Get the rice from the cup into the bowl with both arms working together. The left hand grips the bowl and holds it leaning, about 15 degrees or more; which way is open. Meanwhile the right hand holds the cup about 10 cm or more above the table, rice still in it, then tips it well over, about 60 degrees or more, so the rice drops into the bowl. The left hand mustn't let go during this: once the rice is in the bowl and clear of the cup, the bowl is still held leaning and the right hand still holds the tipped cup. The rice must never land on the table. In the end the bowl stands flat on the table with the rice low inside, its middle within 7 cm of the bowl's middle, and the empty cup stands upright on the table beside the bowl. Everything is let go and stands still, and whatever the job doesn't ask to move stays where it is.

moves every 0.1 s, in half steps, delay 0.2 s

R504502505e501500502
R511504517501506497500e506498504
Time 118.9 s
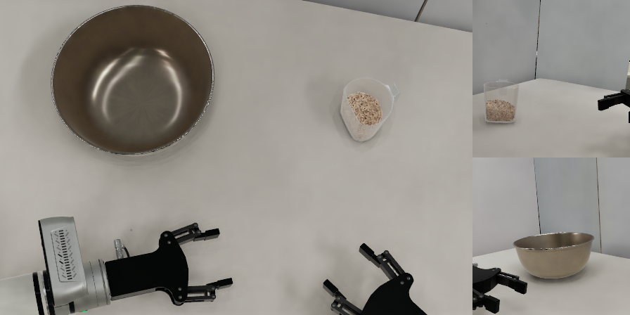C572 R536712285432517571573505568060e570652213 L496716289595521524525495403060e427653243

R526508537502512493500e503496508
R534512552499514492500e505494513
R541514566498518490500e515490518
R549514576500522487500e524484519
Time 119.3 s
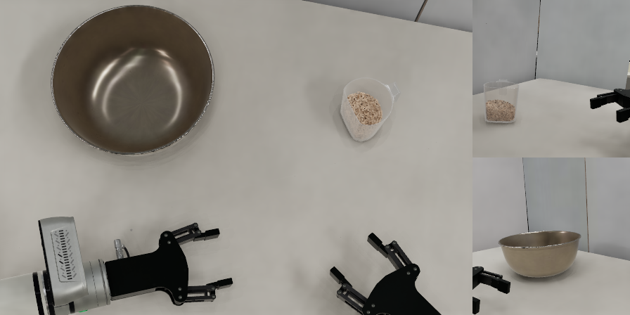C572 R539713290437518575577502564060e571652214 L496716289595521524525495403060e427653243

R550516580497522486500e533480522
R547518579493522488500e547472524
R545518577490522489500e561466521
R529522568485516488500e579460514
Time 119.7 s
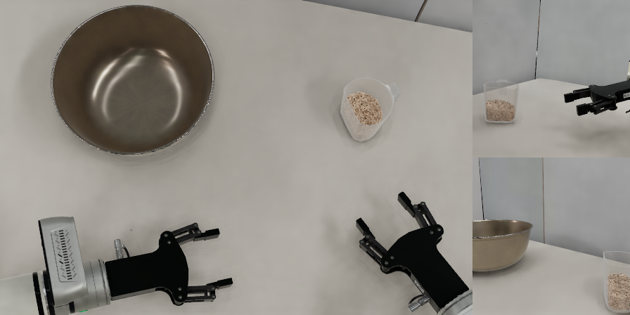C572 R551716306453524585587496549060e569650220 L496716289595521524525495403060e427653243

R517526566480514490500e599456503
R506518557480510492500e622456479
R504512547480510492500e648458462
R495508538481508494500e673456448
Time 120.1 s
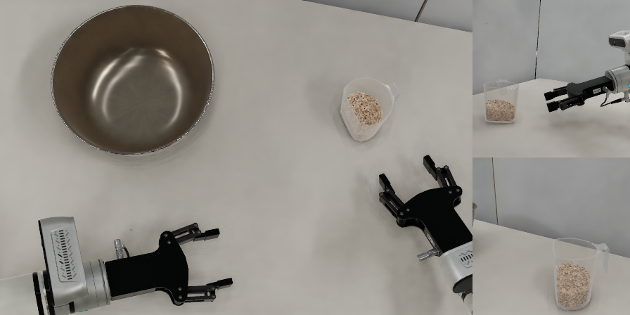C572 R559721320468537587593495537060e563645233 L496716289595521524525495403060e427653243

R480504528482502496500e701458434
R474506516480498497500e728460424
R469502507480496497500e754460419
R465500502484494497500e778460415
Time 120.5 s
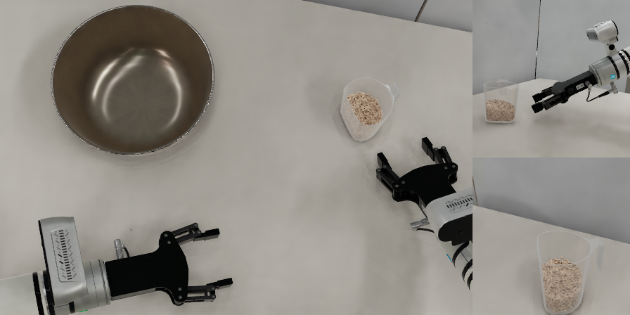C572 R559723327474551582595497532060e554639241 L496716289595521524525495403060e427653243

R465500498487494498500e803460414
R474500492489498498500e816456416
R484500491492500495500e816452420
R489498493494504494500e814450421
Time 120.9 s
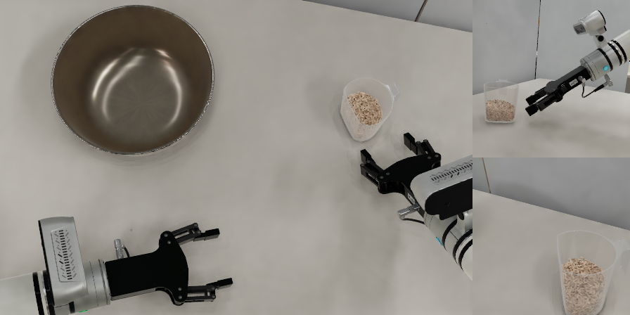C572 R553723328469558575593501537060e548638243 L496716289595521524525495403060e427653243

R491498493494504494500e813448424
R492498495494504494500e813448424
R492498495494504494500e813448424
R494498494495506493500e813448424
R494498496495506493500e813448424
R494498496495506493500e813448424
R494498496495506493500e813448424
R494496496495506493500e813448424
R494496496495506493500e813448424
R494496496495506493500e813448424
R494496496495506493500e813448424
R494496496495506493500e813448424
R494496496495506493500e813448424
R494496496495506493500e813448424
R494496496495506493500e813448424
R494496496495506493500e813448424
R494496496495506493500e813448424
R494496496495506493500e813448424
R494496496495506493500e813448424
R494496496495506493500e813448424
R494496496495506493500e813448424
R494496496495506493500e813448424
R494496496495506493500e813448424
R494496496495506493500e813448424
R494496496495506493500e813448424
R495506515499502498500 L492498507494494500471
R487510528497504497500 L482494515485488501471
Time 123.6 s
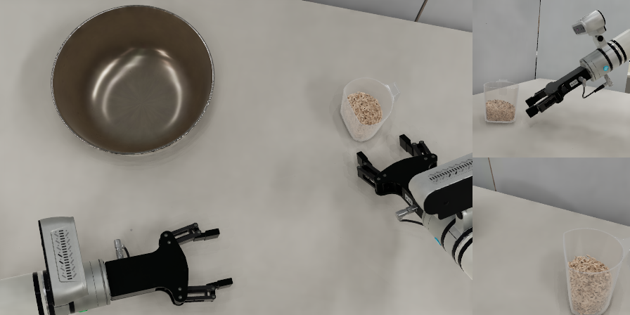C572 R552723327468559574592502539060e548639242 L496716289595521524525495403060e427653242

R486508537497504497500 L474494516480480503482
R488504543499504496500 L468494518476476504500
R493502539 L467494520476474504500
R498502535499504496500 L468494522476474504500
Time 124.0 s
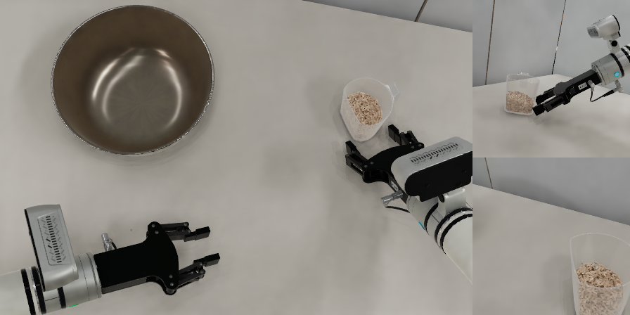C572 R548725333470561573593502537060e549638242 L492714293592526531536483408032e428656231

R504502524 L468494522474476505500e489500446
R506500517 L468492522474476505500e479496454
R510500509502502499488 L458492526476474504500
R512498504502502499488 L458494526476474504500
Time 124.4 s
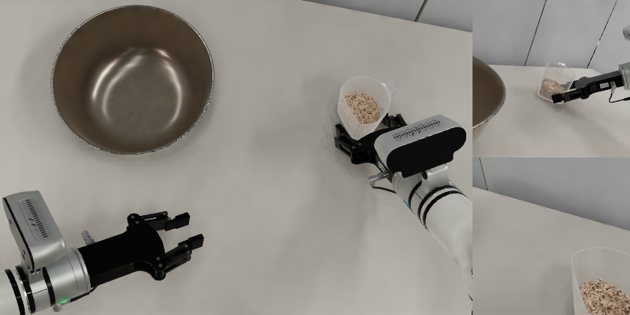C572 R546726339471562573593501536060e554638243 L486712298584535541552467421032e429657220

R509498501500502500481 L464494524476474504500
R505498502500502500485 L468492524477476506500e470492477
R498480505505494502486 L468492522477476506500e457490486
R495460508511488507487 L456492524477476508500
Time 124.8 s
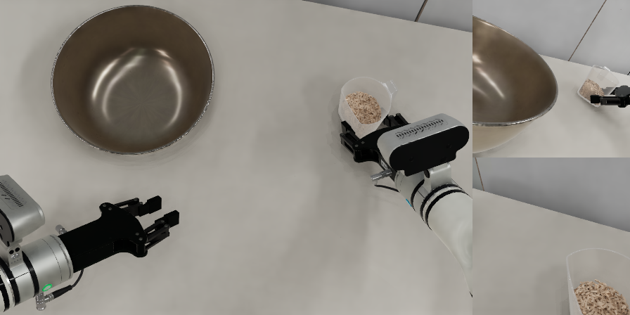C572 R547726339472562574594500535051e557638242 L479710303575546548566454441032e428656214

R488442515517486511487e514504493 L459496523477478506500
R482436515519484512490e525502493 L471494521481482505500
R481446513515488512490 L478494516487488505500e462492512
R479452514512490509490e516492503 L480492516487488505500e454488514
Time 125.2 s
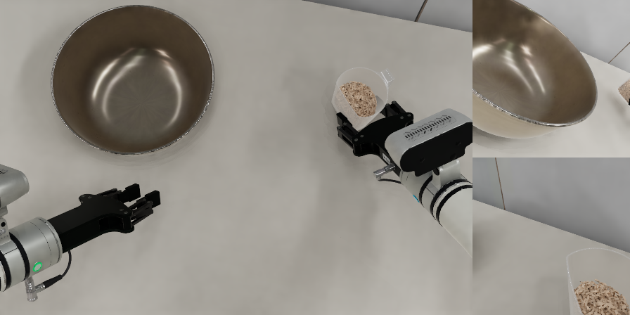C572 R543718341461554575589502545051e559638242 L472708308564557551576446463032e422655213

R466448517513488508490 L471494519485484505500
R457450516513488508490 L475492520488486507500
R454452514512490509490 L480492516484486504500e476494528
R449454512512488509490 L479492518482486504500e470490534
